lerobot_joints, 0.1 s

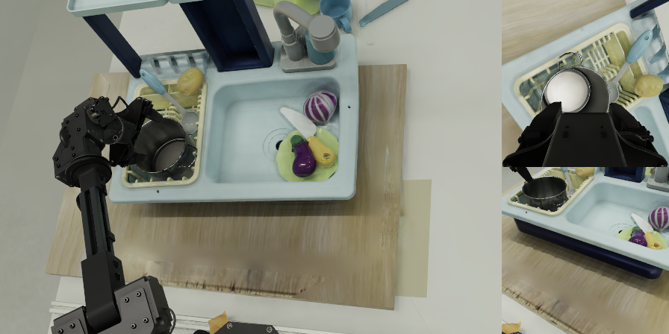R joints 28 -1 12 -8 60 -35, 312 144 158, 35 4 -94, 86 -41 30, 50. Camera -2 -252 814, 35 30 -88, 11 -95 -28
{"j1.pos": 27.8, "j2.pos": -1.1, "j3.pos": 12.2, "j4.pos": -7.8, "j5.pos": 59.7, "j6.pos": -35.3, "grip.pos": 100}

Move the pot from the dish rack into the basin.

{"j1.pos": 26.3, "j2.pos": 0.4, "j3.pos": 10.6, "j4.pos": -6.6, "j5.pos": 60.6, "j6.pos": -36.8, "grip.pos": 100}
